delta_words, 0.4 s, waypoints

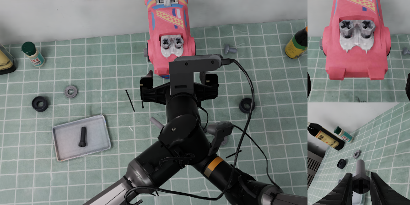R 38 805 195, -71 27 66, 59 74 33, 18. L 48 660 282, -3 64 77, 100 -1 5, 99. Camera 953, 0 95 32, 100 0 0

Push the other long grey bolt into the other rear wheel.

R right 0 close 12 L left 2 down 5 away 1 ccw 1 tipleft 1 open 1
